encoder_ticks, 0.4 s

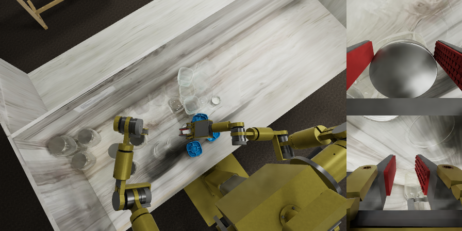R joints -88 103 -151 105 -8 -72 8, 432 57 94, 40 59 -70, -79 61 6, 26. L joints -145 -87 140 -64 -43 99 -8, 570 270 128, 0 -5 -100, -58 -81 4, 75. Camera 333 186 1257, 18 -12 -98, -57 -82 0
1048,3225,330,3237,1958,1230,2138,26,402,1055,3642,1324,1556,3177,1962,75

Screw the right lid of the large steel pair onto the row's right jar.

1079,3290,297,3206,1911,1083,2225,27,421,1046,3635,1328,1578,3169,1973,83
